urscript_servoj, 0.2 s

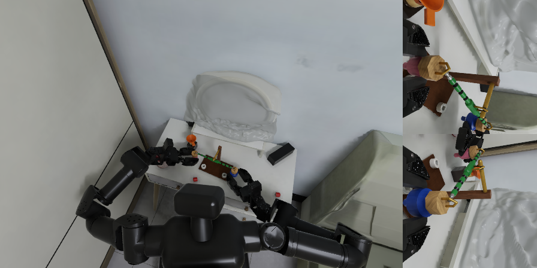R joints 72 -73 -24 -154 -46 -7 -32, 349 -167 90, 89 40 -23, 41 -91 0, 42. L joints -42 54 -41 -117 53 36 -36, 452 25 89, 20 -89 -41, -97 -23 4, 28. Camera -157 -5 1175, 57 0 -82, -3 -100 -2
servoj([1.2617, -1.2712, -0.4212, -2.6857, -0.8026, -0.1164, -0.5566]) # right
rq_move(126) # right
servoj([-0.7266, 0.9360, -0.7110, -2.0342, 0.9223, 0.6236, -0.6324]) # left
rq_move(169) # left

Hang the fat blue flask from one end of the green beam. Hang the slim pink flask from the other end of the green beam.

servoj([1.1641, -1.4226, -0.3151, -2.6637, -0.8347, -0.1712, -0.6749]) # right
rq_move(255) # right
servoj([-0.7255, 0.9142, -0.7169, -2.0658, 0.9339, 0.6467, -0.5967]) # left
rq_move(255) # left
